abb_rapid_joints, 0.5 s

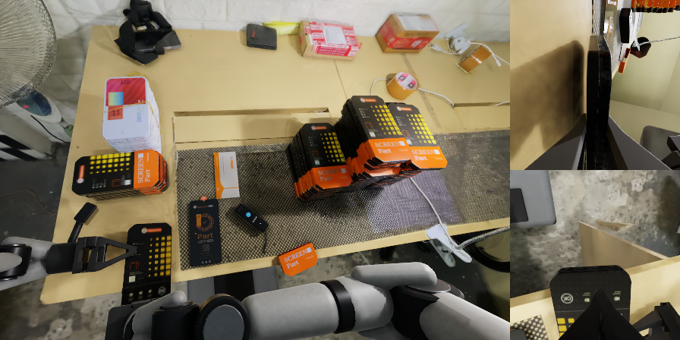R joints -19 17 -82 -116 -68 -2 -75, 158 203 88, -10 37 -93, 5 93 36, 0. L joints 4 63 -11 -92 53 63 -75, 287 250 38, -1 -94 -34, 0 -34 94, 14. Camera 264 40 583, 34 -17 -93, -12 -98 14
T_ROB_R: MoveAbsJ [-18.8,16.6,-82.3,-116.3,-67.7,-1.7,-75.2], vmax, fine, tool0;
T_ROB_R: g_MoveTo 0.0;
T_ROB_L: MoveAbsJ [3.6,62.6,-11.3,-91.6,52.6,62.8,-74.8], vmax, fine, tool0;
T_ROB_L: g_MoveTo 14.2;

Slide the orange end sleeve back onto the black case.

T_ROB_R: MoveAbsJ [-7.7,39.7,-54.0,-120.7,-12.5,-12.3,-71.1], vmax, fine, tool0;
T_ROB_L: MoveAbsJ [13.3,69.4,1.1,-101.5,79.9,64.7,-61.4], vmax, fine, tool0;
T_ROB_L: g_MoveTo 0.0;
